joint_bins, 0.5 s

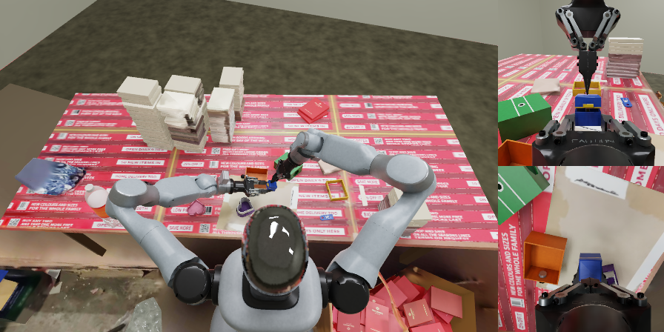R joints -115 -58 76 93 -111 14 51, 472 -29 152, -7 47 -88, -98 -17 -1, 0. L joints 141 43 -77 -97 -81 -24 27, 470 -22 108, 15 -95 -28, -99 -16 0, 36. Camera -154 36 1192, 56 3 -83, 3 -100 -2

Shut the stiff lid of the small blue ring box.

132 133 126 127 126 125 135 131 128 128 128 128 128 128 128 0
